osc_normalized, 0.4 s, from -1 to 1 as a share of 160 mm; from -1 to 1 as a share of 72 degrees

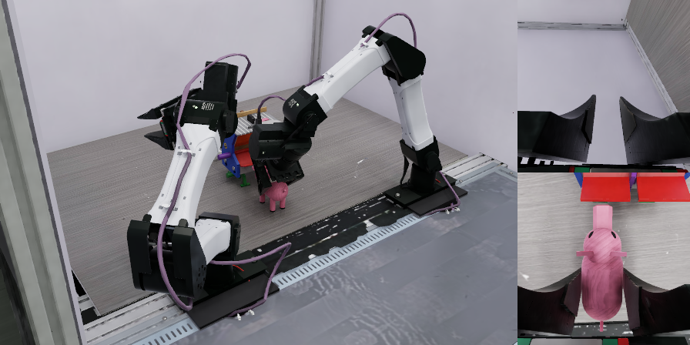R 169 49 55, 67 -3 -74, -8 -100 -4, 52. L 180 341 294, 95 16 -26, -24 -15 -96, 35. Camera -726 720 745, 71 -50 -50, -58 -82 0

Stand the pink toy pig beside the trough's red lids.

[0.019, 0.006, -0.003, -0.004, 0.002, 0.001, 0.76, 0.000, 0.000, 0.000, 0.000, 0.000, 0.000, 0.21]
